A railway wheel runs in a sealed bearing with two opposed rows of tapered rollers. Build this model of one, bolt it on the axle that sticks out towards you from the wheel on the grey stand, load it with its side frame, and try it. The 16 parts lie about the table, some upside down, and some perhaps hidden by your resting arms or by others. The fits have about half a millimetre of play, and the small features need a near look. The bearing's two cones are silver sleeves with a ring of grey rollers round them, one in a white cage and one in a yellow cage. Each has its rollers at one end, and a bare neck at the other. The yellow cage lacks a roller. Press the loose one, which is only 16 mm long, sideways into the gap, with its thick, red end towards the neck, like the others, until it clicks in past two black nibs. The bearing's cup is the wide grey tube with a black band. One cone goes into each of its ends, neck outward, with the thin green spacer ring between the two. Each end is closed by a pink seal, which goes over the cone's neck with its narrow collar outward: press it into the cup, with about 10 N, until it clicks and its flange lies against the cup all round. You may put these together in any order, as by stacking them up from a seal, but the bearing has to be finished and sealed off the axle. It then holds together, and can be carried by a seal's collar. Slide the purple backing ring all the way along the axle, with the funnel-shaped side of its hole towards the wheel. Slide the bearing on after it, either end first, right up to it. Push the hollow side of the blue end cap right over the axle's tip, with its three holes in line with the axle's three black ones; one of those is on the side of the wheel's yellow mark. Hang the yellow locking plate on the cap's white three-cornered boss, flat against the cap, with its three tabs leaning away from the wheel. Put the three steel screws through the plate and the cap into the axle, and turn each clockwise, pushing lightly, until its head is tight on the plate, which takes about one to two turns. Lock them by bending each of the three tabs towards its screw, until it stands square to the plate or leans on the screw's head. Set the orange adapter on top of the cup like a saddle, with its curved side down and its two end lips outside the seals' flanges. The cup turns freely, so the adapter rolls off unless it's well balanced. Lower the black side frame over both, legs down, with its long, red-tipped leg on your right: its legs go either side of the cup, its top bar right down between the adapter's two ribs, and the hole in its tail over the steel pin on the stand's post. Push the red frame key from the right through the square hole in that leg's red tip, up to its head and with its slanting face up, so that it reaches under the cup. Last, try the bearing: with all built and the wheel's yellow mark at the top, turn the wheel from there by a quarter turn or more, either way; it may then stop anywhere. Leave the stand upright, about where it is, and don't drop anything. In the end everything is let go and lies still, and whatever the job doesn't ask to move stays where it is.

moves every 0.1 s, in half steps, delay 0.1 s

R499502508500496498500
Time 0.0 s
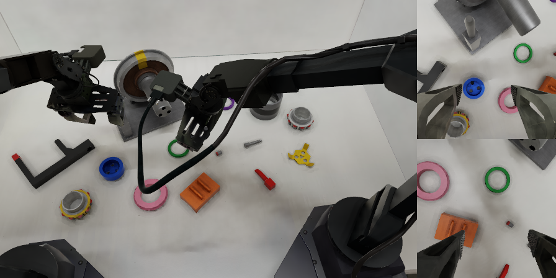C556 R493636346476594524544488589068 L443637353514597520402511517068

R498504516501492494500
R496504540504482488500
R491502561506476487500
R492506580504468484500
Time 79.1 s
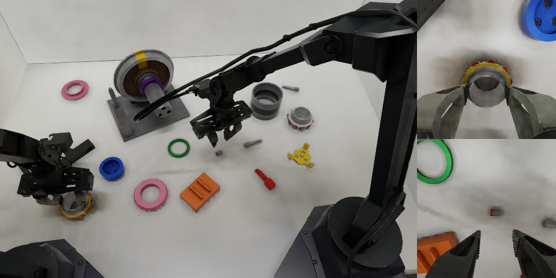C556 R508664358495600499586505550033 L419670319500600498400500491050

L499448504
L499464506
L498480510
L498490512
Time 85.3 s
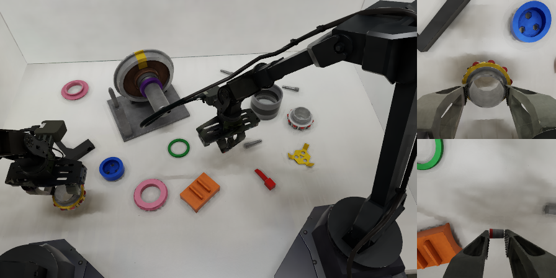C556 R512666353495600499589505546015 L418660321499600506400499500050

R556496440 L505482491513524506490
R558496436 L505482493513526506490
R543488446498500500490 L505480493517530509490
R529482456498502502490 L507476495521534511490
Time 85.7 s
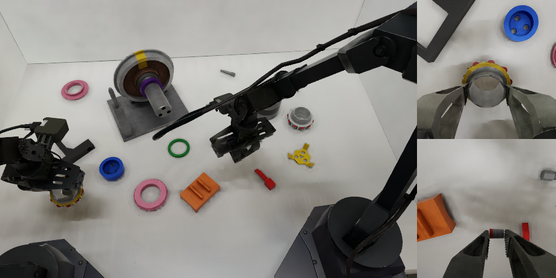C556 R520663344494600499589505546015 L418656321496599515401494514050

R499470482 L504480501521534511490
R473462502494502501490 L501486504519532511490
R462462512494502501490 L499492504513524510490
R454456521495504503490 L496496514513520510490
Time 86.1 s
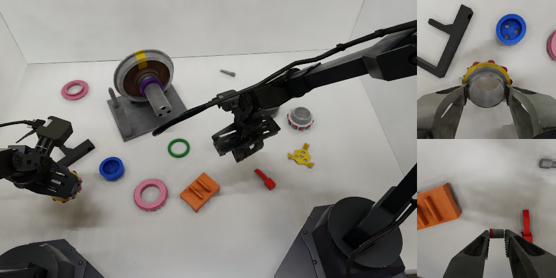C556 R519656342493600498589507545015 L418652322494595529406485531050

R450452523497504504490 L495500521512522512490
R444446524497502506490 L494502525514524512490
R463466515 L498506514507516507490
R464462513497502504490 L500506516507514507490
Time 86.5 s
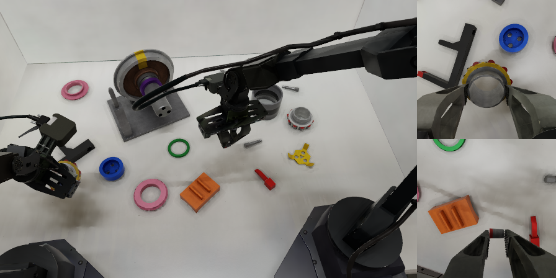C556 R511648346490599497590510543015 L417651327492592539413475541050

R457452514 L499508520509518509490
R449442517497502504490 L500506528513522510490
R462460510 L501506518509516507490
R465456507497500504490 L504508515507514505490
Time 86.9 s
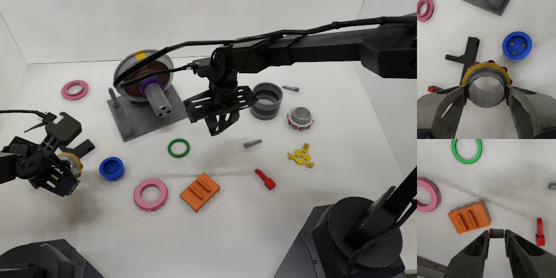C556 R504639349488599497590512541015 L417651332492588547419467549050

R462446508497500504490 L505506519509518505490
R454436507497500506490 L509506524511522508490
R465456505 L506506515507514505490
R467454503497500504490 L510506514508516503490
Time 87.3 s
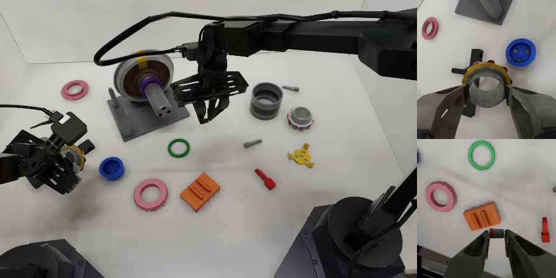C556 R497629350486599496590515540015 L418650337494584554427459555050

R465442501497500504490 L516504517510520503490
R458428500497500506490 L519504521512524504490
R470452497 L515506510506520503490
R470452495497498504490 L520504513508524503490
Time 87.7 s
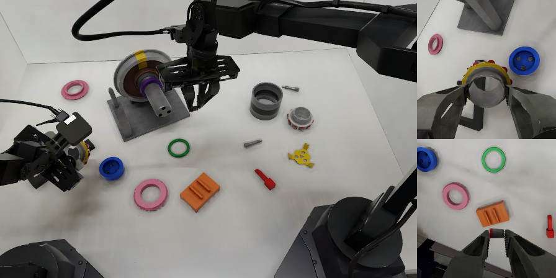C556 R492619351484598494590517539015 L420650341498579561435453560050

R467440493497498506490 L525502520514528504490
R469448493497498504490 L524502518512524502490
R473484494497498504490 L530502517512526502490
R474516496 L540502516516532500490
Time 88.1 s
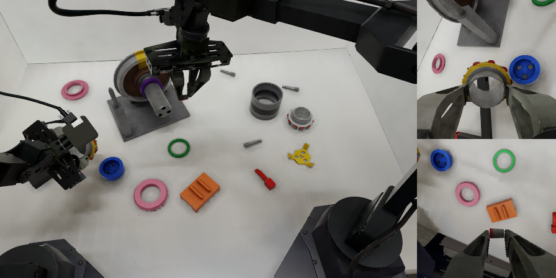C556 R488610350481598494590520539015 L424649345506575566447446565050

R480554499 L548498517518536499490
R488580498 L551498512519536497490
R496576497 L538500506512526498490
R499562494496496497490 L542500500513528496490
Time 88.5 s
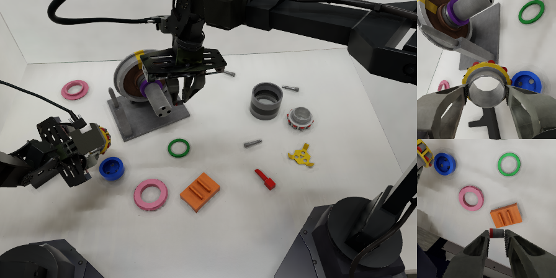C556 R486616350479598494590521539015 L432648349520567571460439568050

R501554496496496497490 L551498498515534494490
R503542496 L562492493518538491490
R503530496 L565492488516538488490
R502522498 L567488482516538486490
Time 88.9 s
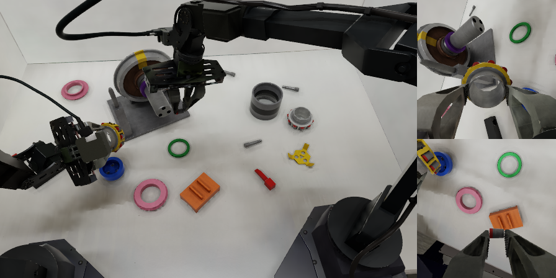C556 R485622349479598494589522539015 L442646349540557571474432569050

R503522496 L566486478517538484490
R503520496 L567482474517538480490
R502514498 L565478469517536480490
R502510500 L564480475517536478490
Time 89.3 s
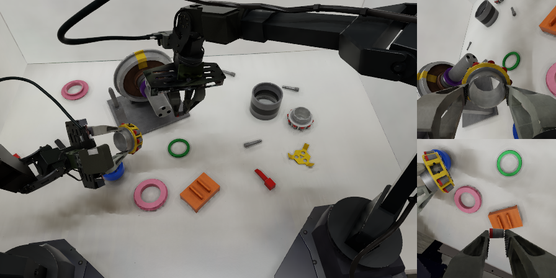C556 R486623349480598493589521540015 L453643346559547566483427567050

R500506500 L565482484518536476490
L569488498520534477490
L573492509524534477490
L571500511522530477490
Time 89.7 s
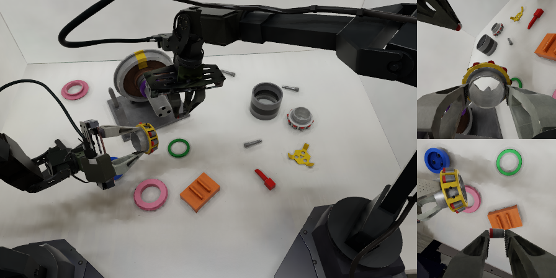C556 R486624349481598492589521540015 L463641345577530557487421560050

L561504509519526479490
L550506506515520482490
L532504501510512487490
L529502496508510489490
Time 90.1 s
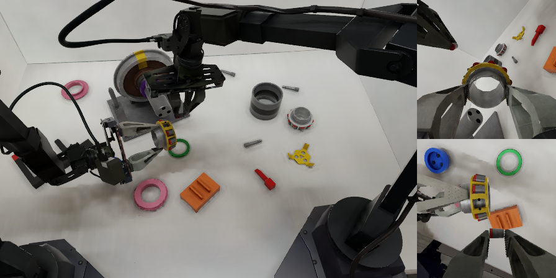C556 R486624349481598492589521540015 L473642347587515547486416553050

L527502498508508489490
L527504496507508491490
L521504495505508491490
L519502495505508493490
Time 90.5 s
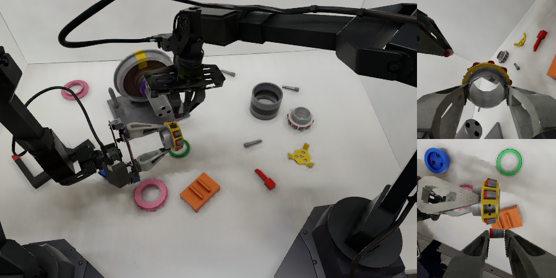C556 R486624349481598492589521540015 L477643348590508543484414549050

L517502496503506492490
L517502494503506492490
L517502493503506492490
L515500494505504495490
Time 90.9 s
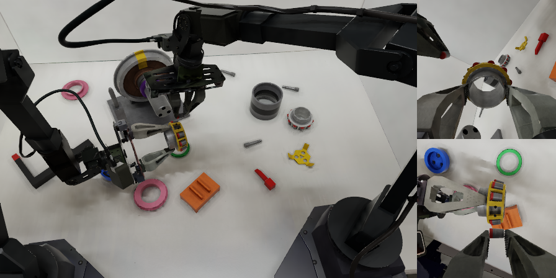C556 R486624349481598492589521540015 L479644348591504541482413547050

L511500494
L507498493
L505496495
L505496495
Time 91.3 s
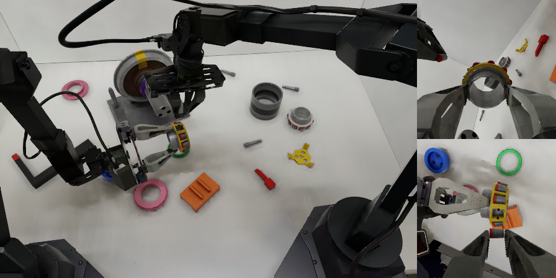C556 R486624349481598492589521540015 L480644348592502540482413546050

L503496494
L503498494
L503496494
L503498496
L501498496
hold
